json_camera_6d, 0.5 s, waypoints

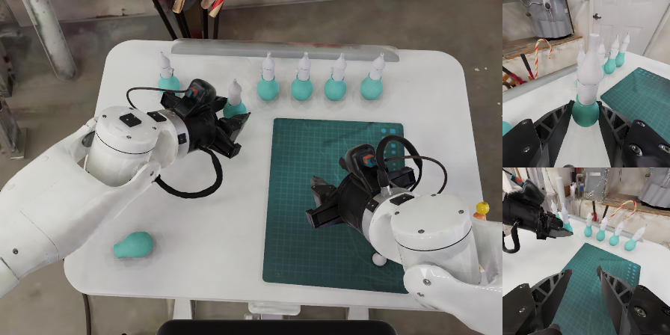R 111 5 848, -31 -31 90, 90 -39 18, 41. L -27 -88 971, 57 -27 77, 73 59 -33, 38. Camera 855, -2 -49 -87
{"right": {"position": [0.111, 0.005, 0.848], "rotation": [-0.294, -0.866, -0.405, 0.904, -0.390, 0.177], "gripper": 0.041}, "left": {"position": [-0.027, -0.088, 0.971], "rotation": [0.369, -0.755, -0.541, 0.733, 0.595, -0.330], "gripper": 0.038}}

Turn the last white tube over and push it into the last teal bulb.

{"right": {"position": [0.181, 0.056, 0.868], "rotation": [0.166, -0.876, -0.452, 0.956, 0.255, -0.144], "gripper": 0.042}, "left": {"position": [-0.028, -0.140, 1.022], "rotation": [0.130, -0.869, -0.477, 0.963, 0.226, -0.149], "gripper": 0.000}}
